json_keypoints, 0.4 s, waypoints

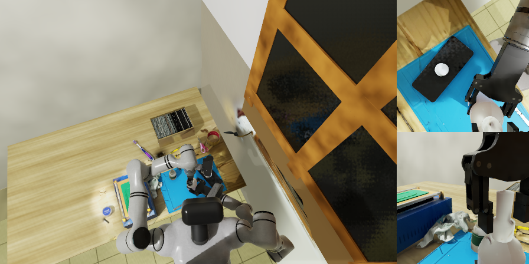R 286 19 78, 57 74 -36, 79 -61 0, 50. L 289 21 161, 1 -1 -100, -97 25 -1, 45. Camera -86 3 1334, 48 -3 -88, -8 -100 -1
{"right": {"points": [217.6, -69.5, 121.1, 258.1, 40.7, 78.2, 313.7, -2.0, 78.3]}, "left": {"points": [287.8, 21.8, 280.8, 257.3, 29.3, 160.5, 320.3, 12.9, 161.1]}}

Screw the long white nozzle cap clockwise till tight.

{"right": {"points": [218.2, -70.4, 121.3, 274.5, 27.3, 77.9, 297.1, 10.1, 77.8]}, "left": {"points": [286.4, 22.8, 277.6, 277.8, 25.4, 157.5, 297.1, 20.2, 157.6]}}
